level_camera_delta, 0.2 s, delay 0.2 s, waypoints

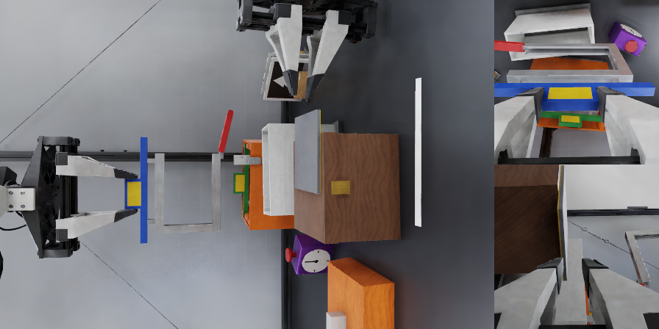R -376 129 83, -15 -3 -99, 1 -100 3, 14. L -462 -78 -48, -1 100 0, 1 0 -100, 40. Camera 227, -98 17 -2, 17 98 0

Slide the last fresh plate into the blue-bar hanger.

R506508494501498503501 L501500501500500500460
